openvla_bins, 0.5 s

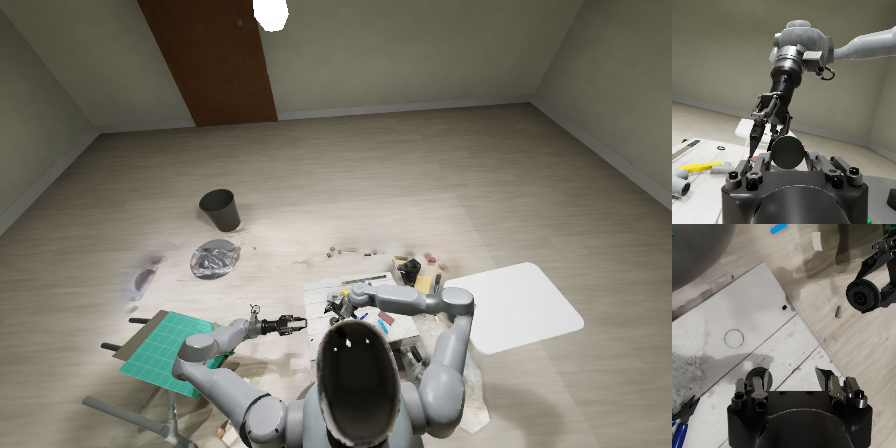R -32 450 1244, -45 56 69, -80 -61 -3, 58. L -146 456 1182, 100 -9 3, 7 56 -83, 39. Camera 1340, -3 -65 -76

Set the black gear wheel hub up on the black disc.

119 129 108 135 70 161 152 128 128 128 128 128 128 72
